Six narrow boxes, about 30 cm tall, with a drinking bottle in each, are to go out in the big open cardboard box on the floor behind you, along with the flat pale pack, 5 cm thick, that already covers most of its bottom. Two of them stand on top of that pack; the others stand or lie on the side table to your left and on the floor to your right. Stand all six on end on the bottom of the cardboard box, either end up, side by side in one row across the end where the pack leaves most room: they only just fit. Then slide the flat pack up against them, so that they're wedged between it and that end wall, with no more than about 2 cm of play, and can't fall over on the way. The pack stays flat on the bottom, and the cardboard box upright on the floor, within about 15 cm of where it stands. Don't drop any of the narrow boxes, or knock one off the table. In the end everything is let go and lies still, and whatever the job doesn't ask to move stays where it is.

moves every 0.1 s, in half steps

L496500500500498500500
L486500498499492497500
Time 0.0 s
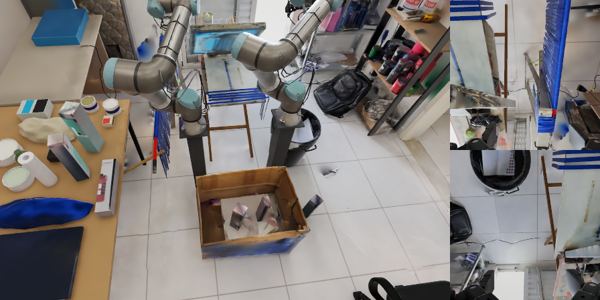C552 R594677619496588548400501491088 L424675599494587548401499490088

L468502498496484494500
L446504495493472491500
L422504490492460488500
L398506484489448485500
L374508476489436480500
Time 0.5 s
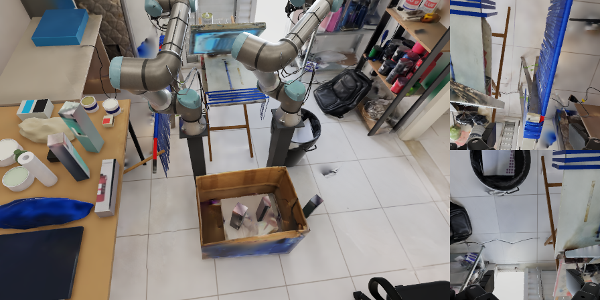C552 R594677619496588548400501491088 L415676598491589544403503474088

L351510467486424475500
L331512454485414472500
L313516439487404469500
L299518420486396466500
L286522400489388463500
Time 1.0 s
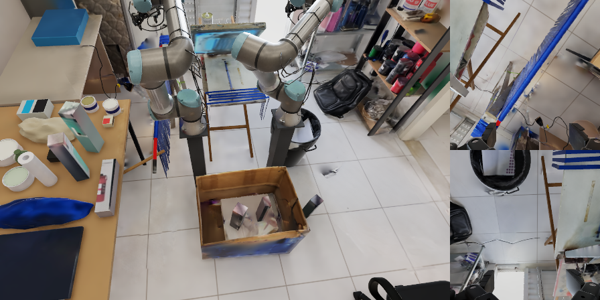C552 R594677619496588548400501491088 L390678590487594532426512434088

L278526377491382459500
L275528352493376458500
L327522379496404468500
L329524359497402466500
L331528338499398465500
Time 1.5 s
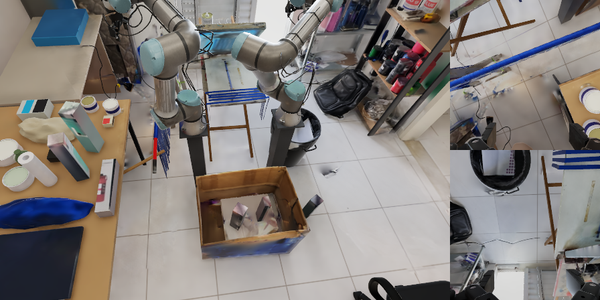C552 R594677619496588548400501491088 L360682572491597521476518405088

L323532304501386461500
L361526337501408470500
L362530314502404468500
L371532294505400467500
L371536261508392464500
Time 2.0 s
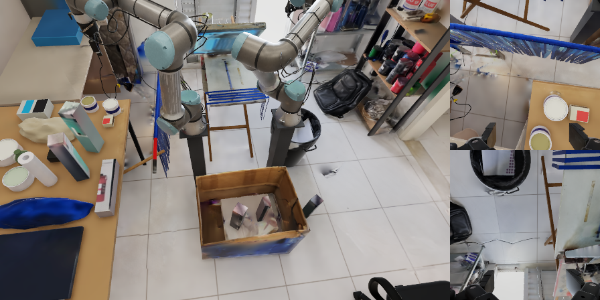C552 R594677619496588548400501491088 L337687545497598518530518406088

L400530306507412473500
L411532289510410471500
L424534279510408471500
L433536257512404470500
L452528305510424476500
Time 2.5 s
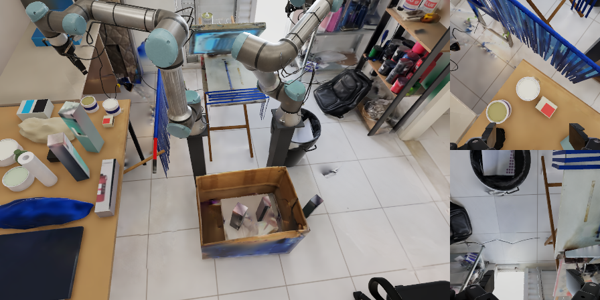C552 R594677619496588548400501491088 L323692512503597523573514433088

L463530301511424479500
L474530304511428479500
L482530300511426479500
L492530304513430479500
L498526324511436483500
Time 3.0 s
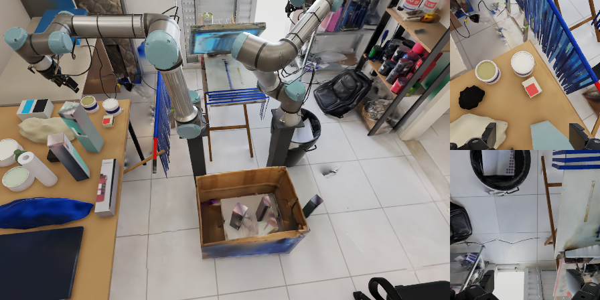C552 R594677619496588548400501491088 L319696482504595530594507466088

L503522354510448487500
L505516394506462490500
L505510431505476493500
L503506460503486497500
L502502479501492498500
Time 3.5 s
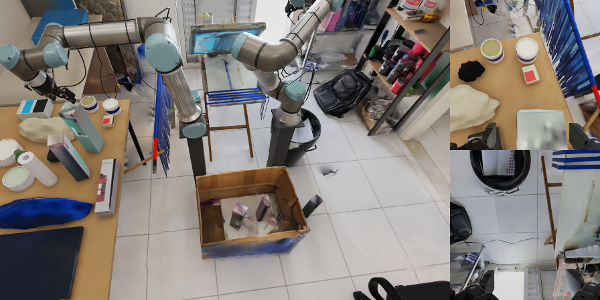C552 R594677619496588548400501491088 L320699467502594534599503485088

L500500489
L500500496
hold
hold
hold
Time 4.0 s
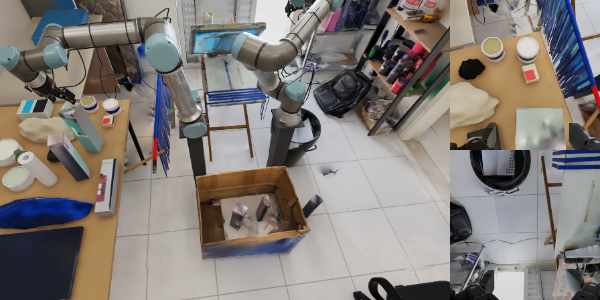C552 R594677619496588548400501491088 L320699466502594534599503486088

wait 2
L500500500500504500500
L500500500499510502500
L502500501498518504500
L504502500496530505500
L506502500495542507500
L507502499493554508500
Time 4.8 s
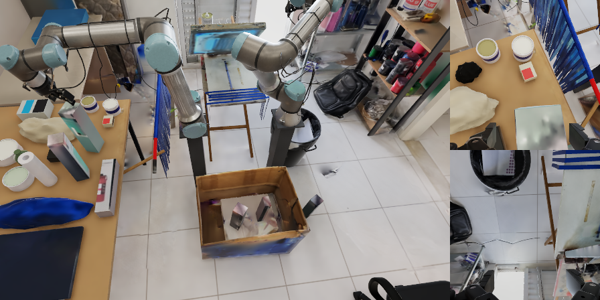C552 R594677619496588548400501491088 L320699466504595532597505475088

L507502499493564508500
L510502497492574510500
L510502497493582508500
L510500496493590508500
L510500496493596508500
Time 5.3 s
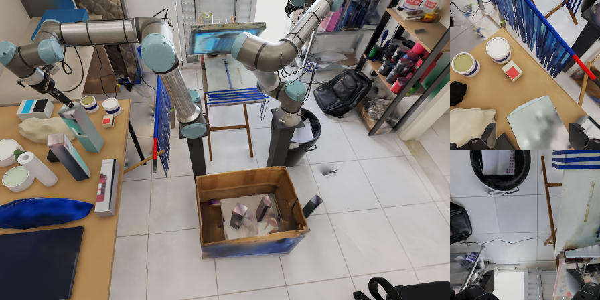C552 R594677619496588548400501491088 L321699465510596525580507440088

L511498494493598506500
L511496494494600504500
L511494494497600503500
L511494494497598501500
L509492493498596499500
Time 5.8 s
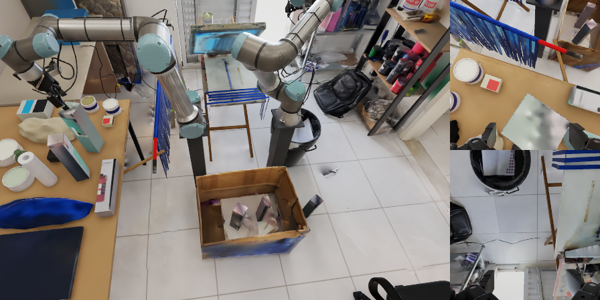C552 R594677619496588548400501491088 L323698464518597515540506408088

L509492493501590498500
L507492494501584498500
L507492494502574496500
L506494496502564496500
L504494495502550496500
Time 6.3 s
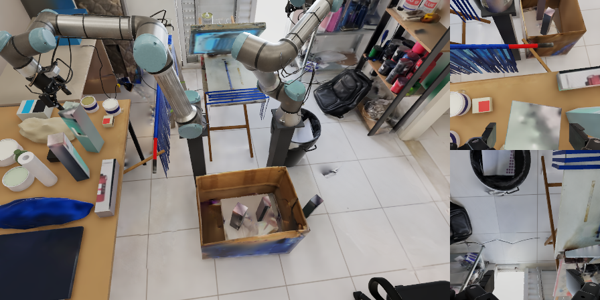C552 R594677619496588548400501491088 L324697463524597506499507400088

L503496497502538496500
L503498499501524498500
L502498501501514498500
L502500501500508500500
hold
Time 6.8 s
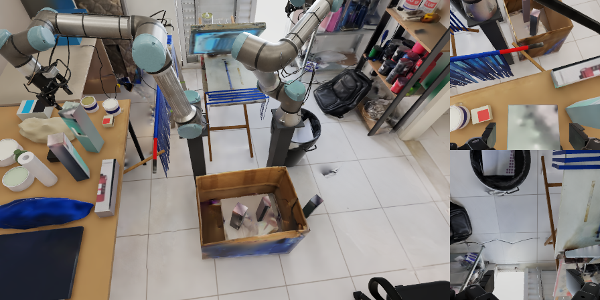C552 R594677619496588548400501491088 L324697462525597503486507401088

hold
hold
hold
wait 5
L500500500500496500500
L500500500500490500500
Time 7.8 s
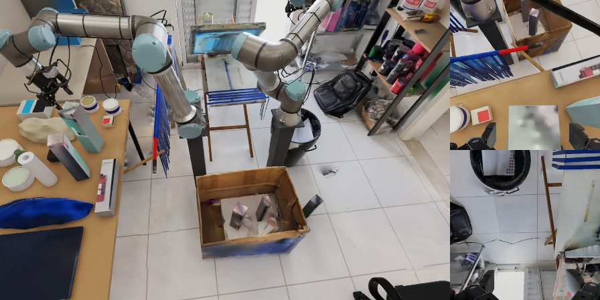C552 R594677619496588548400501491088 L324697463525597503486507401088

L499502502500478500500
L500502500499466502500
L498504499499452502500
L500506500499440502500
L500506500499428502500
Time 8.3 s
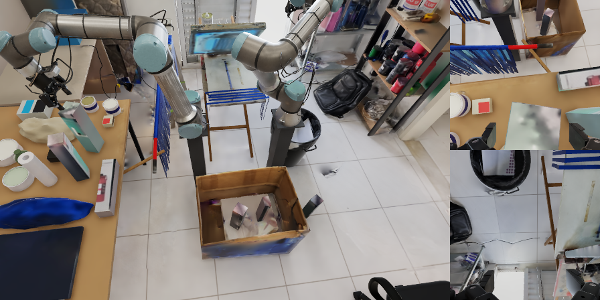C552 R594677619496588548400501491088 L324697463523597507505506400088

L498506499499418502500
L497504501502410501500
L497504501503402499500
L496502500503398497500
L496502498504396495500
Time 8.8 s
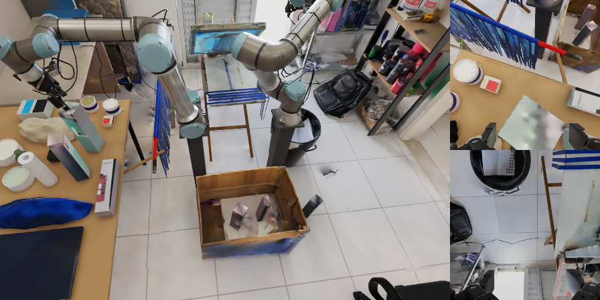C552 R594677619496588548400501491088 L324698463517597518550507414088

L496500498505396493500
L494500498507398492500
L495498496508402490500
L495498496511408489500
L495496496511414489500
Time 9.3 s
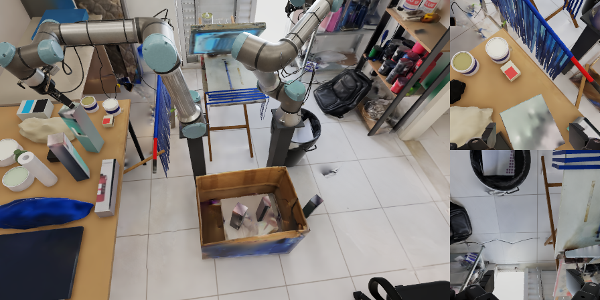C552 R594677619496588548400501491088 L323698463509596528587506451088

L497496497511424489500
L497496497508434490500
L497496497507448492500
L499496497505462493500
L499498497503476497500
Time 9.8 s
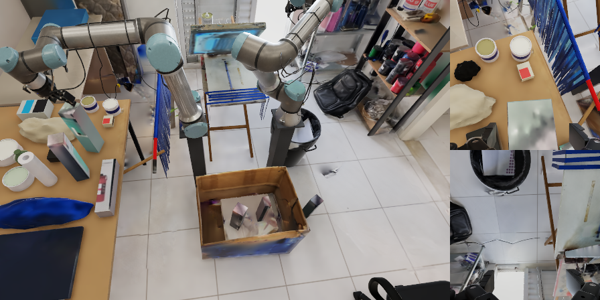C552 R594677619496588548400501491088 L323697462503594534598503481088

L501498498501486498500
L500500500501494498500
hold
hold
hold
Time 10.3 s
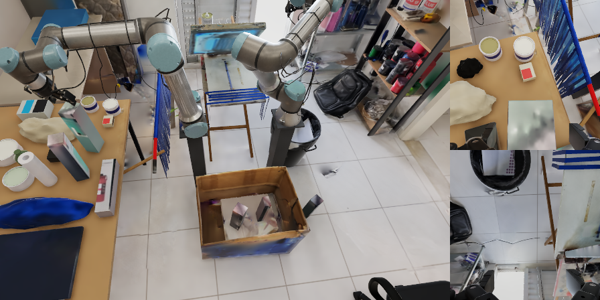C552 R594677619496588548400501491088 L323697462503594535599503485088

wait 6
L500512500
L500524500499498502500
L500536500
L502540501
L503542503
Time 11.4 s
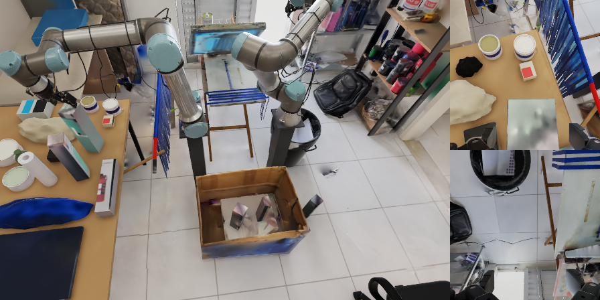C552 R594677619496588548400501491088 L322701462502594535599503486088

L503544503
L502546505
L500544504
L500544504
L500542504
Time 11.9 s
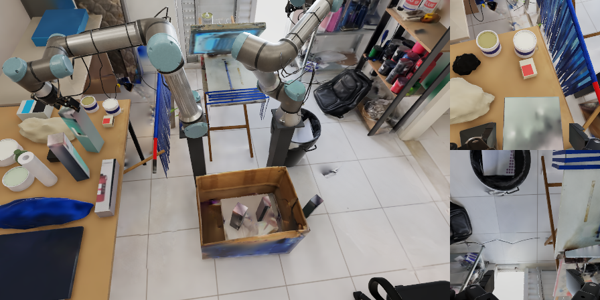C552 R594677619496588548400501491088 L323707463502594535599503486088

L500540504
L500538504
L500536504
L500530504
L500522504500498500460
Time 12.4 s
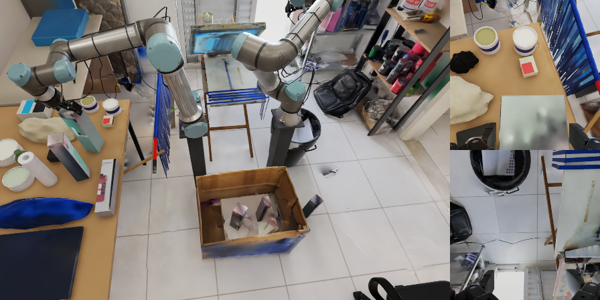C552 R594677619496588548400501491088 L323712463502594535599503486088

L500514504500498500460
L501508503501498498460
L501504503
L501502503500500500460
L502502501501500498460
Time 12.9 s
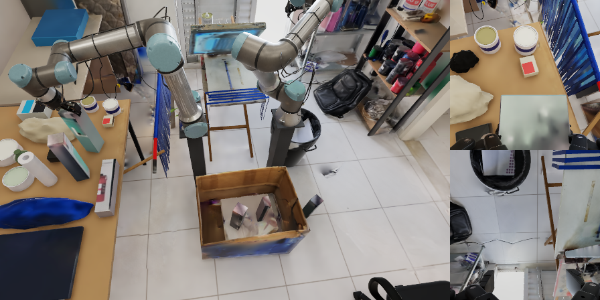C552 R594677619496588548400501491088 L322713463501594535599504487065

L502504501501500498460
L502504501501500498460
L502504501501500498460
L502504501500500500460
L502504501
L502504501
L502504501
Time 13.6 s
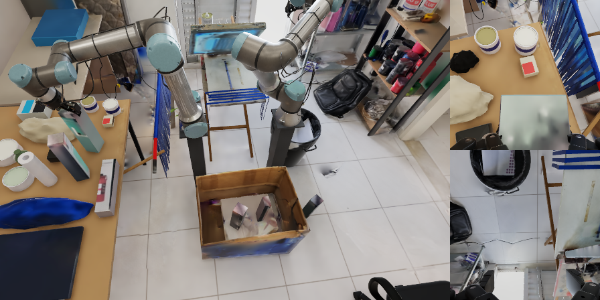C552 R594677619496588548400501491088 L322713463501594535599504487064

L502504501
L502492501
L502480501
L502476501
L500464500
L500458500
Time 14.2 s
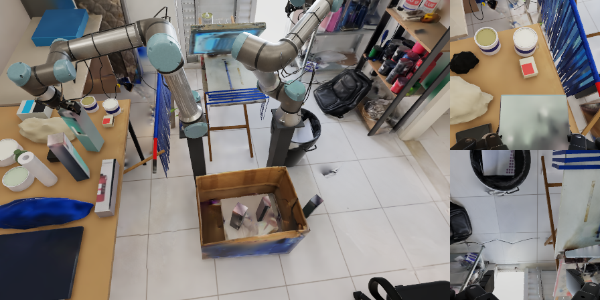C552 R594677619496588548400501491088 L323711463502594535599503487064

L500460500
L500468500
L500478500
L500486500
L500492500
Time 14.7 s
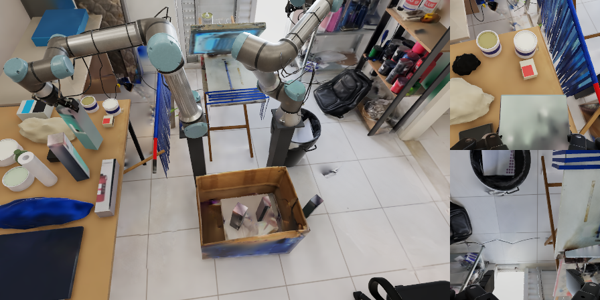C552 R594677619496588548400501491088 L323707463502594535599503487064

L500494500
hold
hold
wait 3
L529490482500496500490
L603460443500486500490
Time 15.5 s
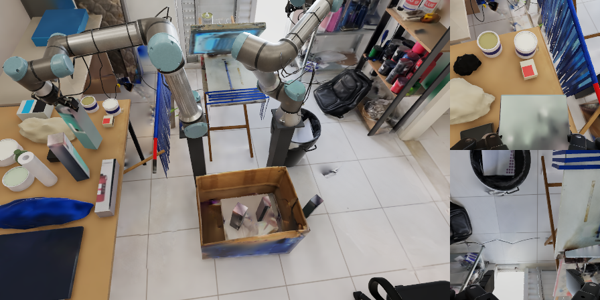C552 R594677619496588548400501491088 L323706463501594535599504487064

L702430401500474500490
L690436409500474500490
L755424405498466499490
L697446436500474500490
L724446445498472499490
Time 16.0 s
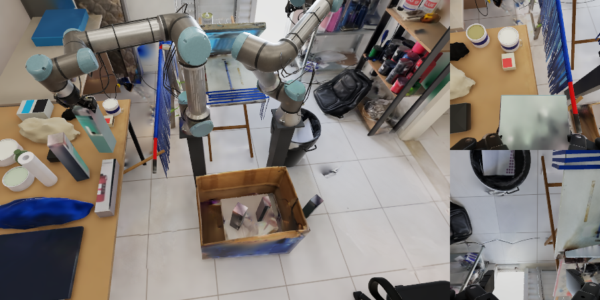C552 R594677619496588548400501491088 L353696450496594534600504501064

L699458463500476500490
L651470475500482500490
L600482487500488500490
L556492495500492500490
L529498499
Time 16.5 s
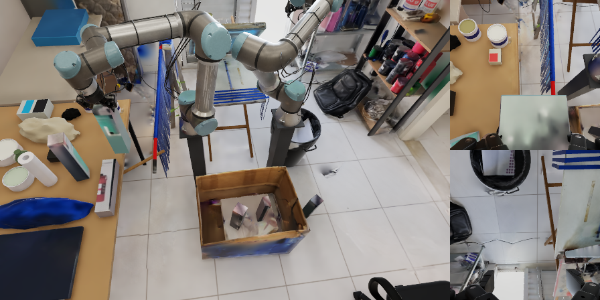C552 R594677619496588548400501491088 L373691446493594533599504510063

L513500499
L507502499
L504502500
hold
hold
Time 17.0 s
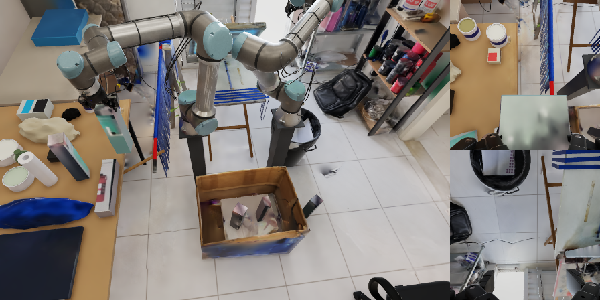C552 R594677619496588548400501491088 L375691446492594533599504511063

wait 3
L500510489
L508538460498498499490
L523582417
L552634368496494498490
L592688324496490498490
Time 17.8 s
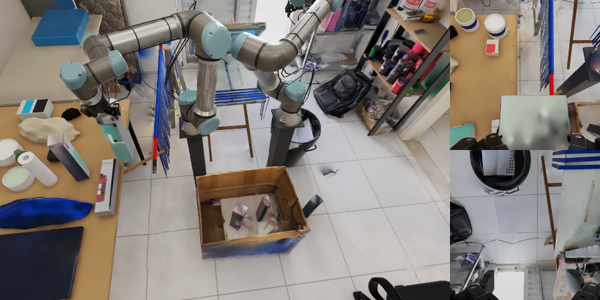C552 R594677619496588548400501491088 L377700437493594532599504512063

L584662353496492498490
L628698336496490498490
L602648382498492499490
L653690368499490497490
L624646404499492497490
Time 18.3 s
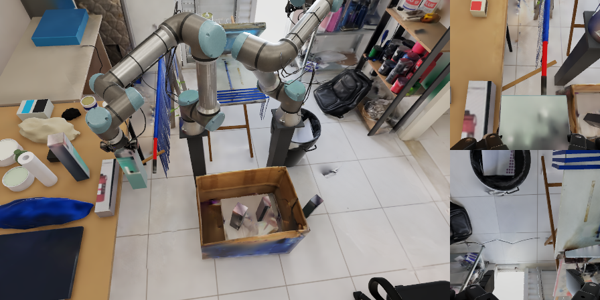C552 R594677619496588548400501491088 L394726415492595531599503517063

L682694397499490497490
L647650426499492497490
L706692431501490498490
L663648454501492498490
L717684472501490498490
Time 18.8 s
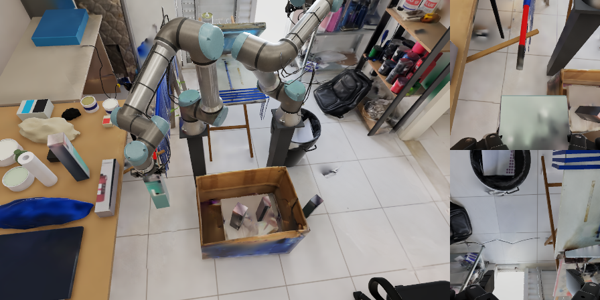C552 R594677619496588548400501491088 L419752403492595530598502521063

L668642486500494500490
L712672509502492501490
L663630515502494501490
L695652541504492502490
L708658568504492500490
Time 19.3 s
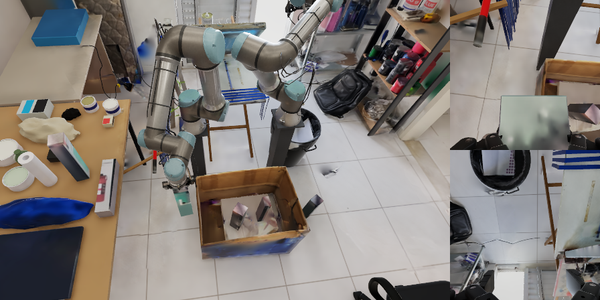C552 R594677619496588548400501491088 L447775403490595531597502525063

L670626561504492502490
L665624576504492502490
L642606580504494502490
L613584572
L578558553
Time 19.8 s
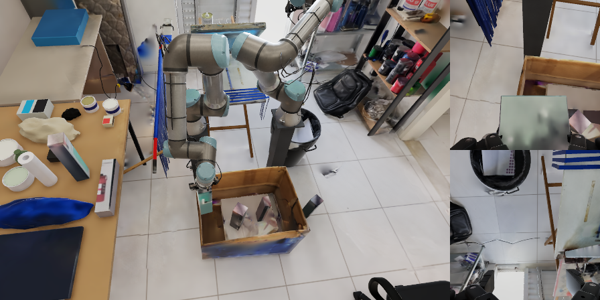C552 R594677619496588548400501491088 L471792414489594532596501529063

L547534534
L525518519
L511510509
L505504504
hold
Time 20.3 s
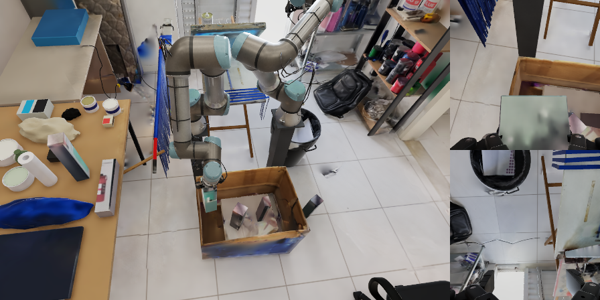C552 R594677619496588548400501491088 L476796418489594533596501529063

L497498497
L495498496
L495496496
L495498496
L497498497
L499498497
hold
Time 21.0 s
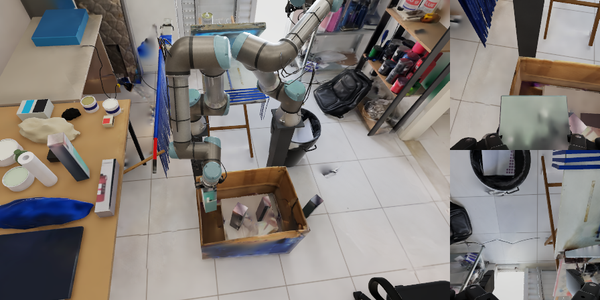C552 R594677619496588548400501491088 L475796417489594533596501529063

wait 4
L501508498
L500528496
L499560493500502500490
L498598495500504500490
L496638498500506500490
L495674507500510500490
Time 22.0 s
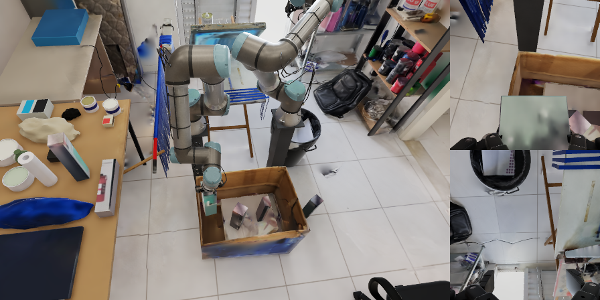C552 R594677619496588548400501491088 L475806416489594532596502528063

L494704521500512500490
L494726541500512500490
L494740562500514500490
L495744586498514499490
L497686576500510500490
